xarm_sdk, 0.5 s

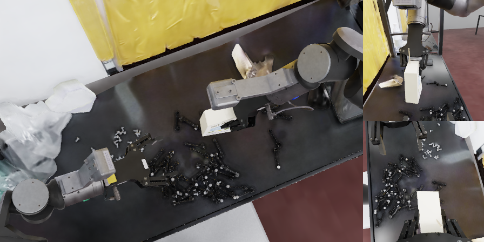R 348 -133 169, 11 52 -85, 99 -16 3, 36. L 314 16 159, 2 -94 -34, -100 -1 -3, 70. Camera 170 34 965, 24 -10 -97, -37 -93 0
right.set_servo_cartesian([348.5, -133.4, 168.8, 177.7, -31.9, 82.0])
right.set_gripper_position(440)
left.set_servo_cartesian([314.0, 16.4, 159.0, -174.9, -70.0, -94.4])
left.set_gripper_position(850)

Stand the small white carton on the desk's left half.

right.set_servo_cartesian([328.3, -94.8, 173.2, 177.3, -32.0, 88.2])
right.set_gripper_position(380)
left.set_servo_cartesian([314.0, 16.6, 158.9, -174.9, -70.0, -94.3])
